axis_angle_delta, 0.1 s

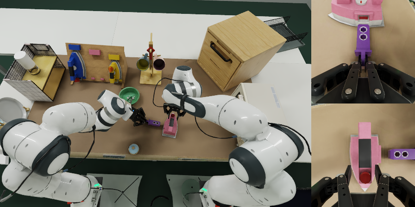R 395 -125 99, -33 6 -94, 18 98 -1, 50. L 390 40 27, -12 -67 -73, -99 17 1, 9. Camera -28 -24 1046, 48 1 -88, 3 -100 1

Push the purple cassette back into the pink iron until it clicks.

right position: -0.3 0.4 -1.3; rotation: 0.31 0.85 0.43 0.4; gripper: 5.0
left position: 0.0 -0.5 0.0; rotation: 0.69 -0.35 0.63 0.3; gripper: 0.0
